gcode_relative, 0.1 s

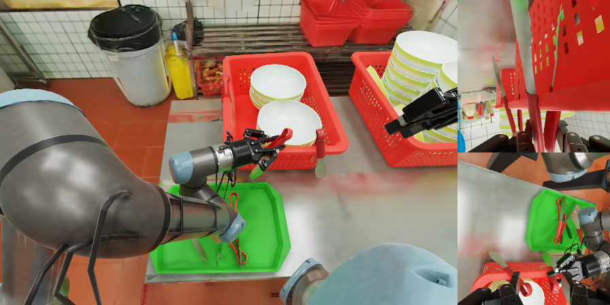R 370 -367 411, 12 47 -87, -20 87 44, 54. L 501 -179 216, 39 -90 -19, 92 36 18, 31. Camera 77 -17 745, 60 -2 -80, -3 -100 0

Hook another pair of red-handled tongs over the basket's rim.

T1 G91 G1 X0.0 Y0.0 Z0.0 A0.0 B0.0 C0.0 S54.3
T2 G91 G1 X0.0 Y0.0 Z0.0 A0.0 B0.0 C0.0 S0.3
